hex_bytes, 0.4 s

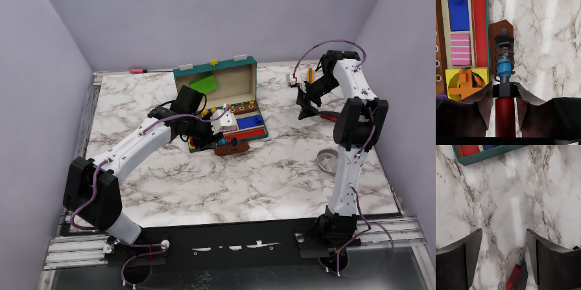R 299 805 597, -60 80 -2, 3 4 100, 67. L -25 744 422, 67 72 16, 19 5 -98, 33. Camera 890, -1 88 48, 100 2 0

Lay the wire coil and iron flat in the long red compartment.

5658AB6E171A66892E3DB870696A797DD9AA7F0FFF
